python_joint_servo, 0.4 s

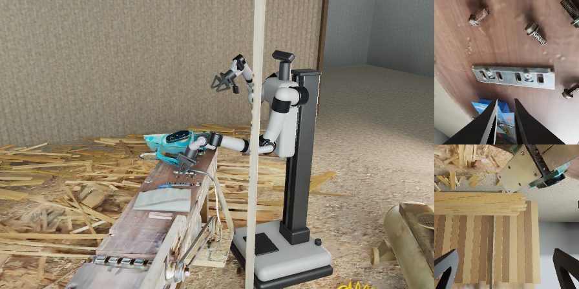R joints 40 70 119 -142 15 -69 -81, 282 -252 372, 80 0 -60, -1 100 -2, 89. L joints -2 -11 2 -106 -105 -38 -83, 586 131 56, 45 3 -89, -76 55 -36, 16. Camera 982 1775 818, -31 -89 -34, -94 33 0
right.servo_j([0.702, 1.226, 2.076, -2.479, 0.264, -1.211, -1.407])
right.gripper.move(0.089)
left.servo_j([-0.040, -0.187, 0.039, -1.851, -1.824, -0.664, -1.440])
left.gripper.move(0.016)

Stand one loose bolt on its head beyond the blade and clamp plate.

left.servo_j([0.003, -0.153, -0.027, -1.913, -1.990, -0.956, -1.546])
left.gripper.move(0.017)
